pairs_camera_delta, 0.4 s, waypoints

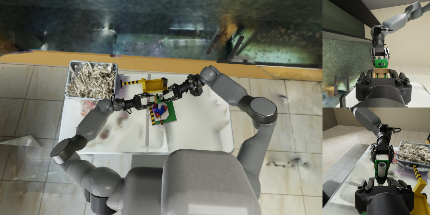R 13 -55 1192, -79 40 46, -29 -91 29, 39. L -42 -48 1182, 98 -18 7, 20 94 -29, 49. Camera 1388, 1 -31 -95

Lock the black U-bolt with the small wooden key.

R: position x=+47 y=-17 z=+2 rotation rx=+0.0 ry=+1.7 rz=+7.1 grip=+1 | L: position x=-27 y=+8 z=-2 rotation rx=+0.5 ry=-0.5 rz=+0.5 grip=+13
